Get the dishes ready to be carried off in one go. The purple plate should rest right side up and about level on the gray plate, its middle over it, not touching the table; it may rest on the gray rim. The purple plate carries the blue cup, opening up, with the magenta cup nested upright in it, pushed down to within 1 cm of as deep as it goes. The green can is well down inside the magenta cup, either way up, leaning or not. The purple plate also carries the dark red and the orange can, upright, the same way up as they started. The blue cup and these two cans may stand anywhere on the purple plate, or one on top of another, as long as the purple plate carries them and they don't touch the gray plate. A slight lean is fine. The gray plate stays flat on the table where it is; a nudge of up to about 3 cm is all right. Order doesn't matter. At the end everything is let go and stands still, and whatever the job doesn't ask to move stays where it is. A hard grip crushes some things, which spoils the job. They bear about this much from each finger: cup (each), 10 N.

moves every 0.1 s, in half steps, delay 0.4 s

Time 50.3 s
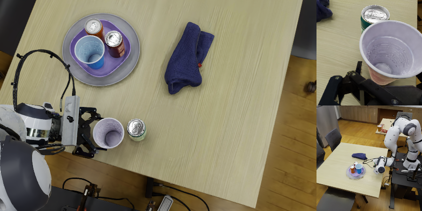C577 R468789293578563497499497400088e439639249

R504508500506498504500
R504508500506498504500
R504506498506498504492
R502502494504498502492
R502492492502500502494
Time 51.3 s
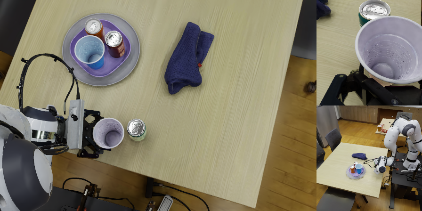C577 R470792293577564500500499400079e439640250

R500390502
R498368512
R491354538
R482348559
R473358583494500498500
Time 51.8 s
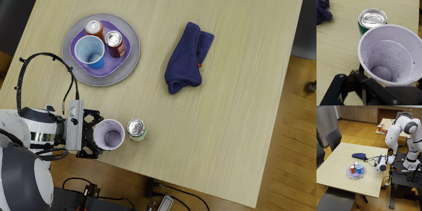C577 R470786293576565501500501400079e441635245

R465372603494500496500
R460392619492500496500
R458410629492502496500
R454428638490502496500
R452444644490502498500
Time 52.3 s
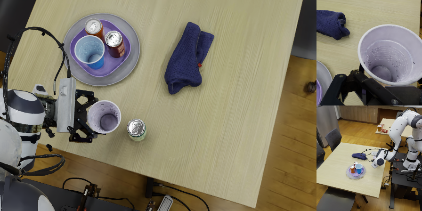C577 R468763304576565503501503400079e446627234

R451464648488504498500
R451478650488504498500
R454494638488506498500
R456508625488506498500
R463526601488506498500
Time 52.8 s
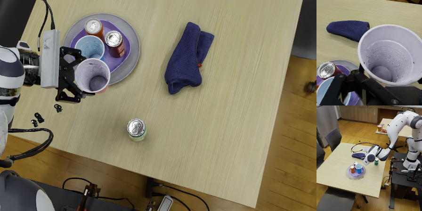C577 R462746328576565505502505400079e444629237

R469536583488506500500
R474542559488506500500
R479544543488506502500
R485538524488504502500
R486532512488504504500
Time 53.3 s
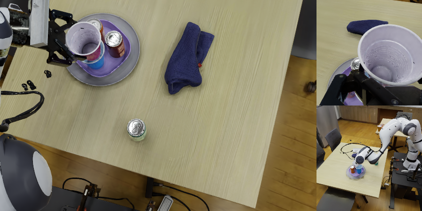C577 R456744351577564505503505400079e439640250

R488518504488504504500
R488508500490504504500
R488502498490504504500
R488502496490504504500
R488502496490504504500
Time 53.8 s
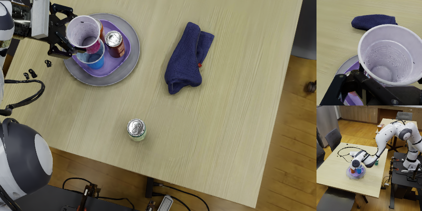C577 R455752358578563504502504400079e436648257

R488502496490504504500
R490502498490504504500
R494502500494504502500
hold
hold
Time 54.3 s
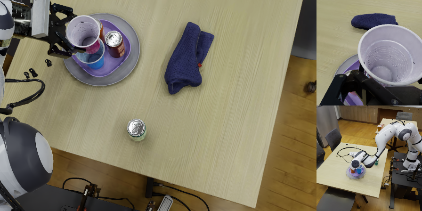C577 R454752358577563503502503400079e436649258

hold
hold
hold
R500496498
R500496498
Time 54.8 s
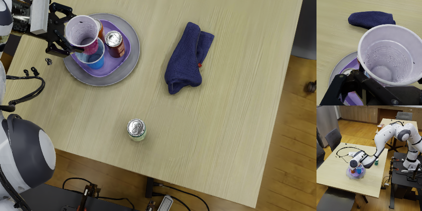C577 R453752359577564500500500400079e437651259

R502496498
R502496498
R502496498
R502496498
R502496498
R500496498
R500496498
R502498498
R502498498
R502498496
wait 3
R502502496
R500514498
R500524502
R498538504
R498550508
R496556512
R497556516
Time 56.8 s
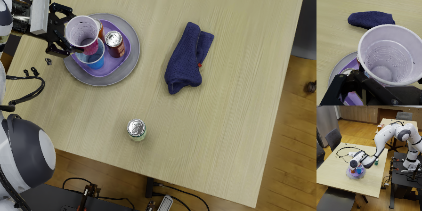C577 R454753358577564499500499400079e437651259

R494548512
R496540510
R496530512
R496524512504496502500
R496520514504496502500
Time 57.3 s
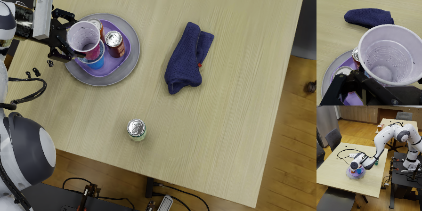C577 R454759356577564498499498400079e436653260

R497518516504496502500
R497516516506496502500
R497516516506496502500
R498514514
R500510510
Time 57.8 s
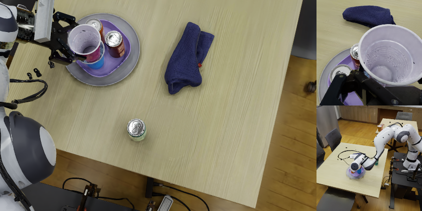C577 R454760355577564498499497400079e436654261

R502506508
R502502506
R500500504
hold
hold
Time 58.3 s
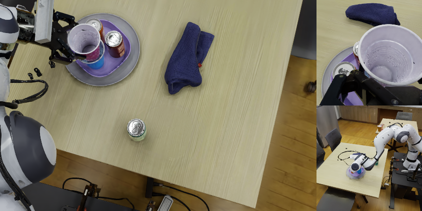C577 R453762357577564500501500400079e436654261

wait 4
R498502504
R498504506
R498510506
R498516506
R498524508
R498528508
R498532510
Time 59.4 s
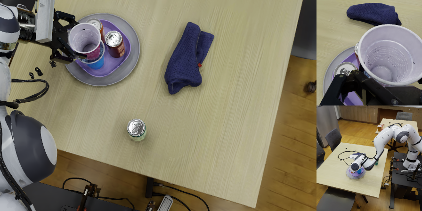C577 R453762358576565501501500400079e436655262

R498532510
R500528508
R500526508
R500520500
R502514494
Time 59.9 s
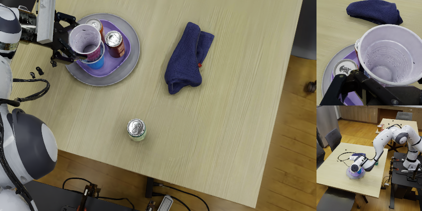C577 R453766358576564501501500400079e436657263

R502508494500500500508
R502504494500500500508
R502504496500500500506
R502504496
R502504496
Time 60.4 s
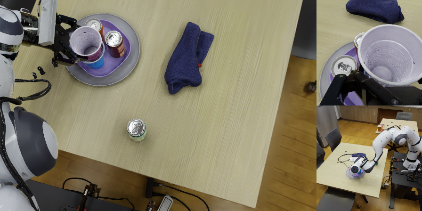C577 R453770359577564500501500400082e435660264

R502504496
R502504496
R500502496
R500502496
R500502496
R490500496
R480498497
R456494497
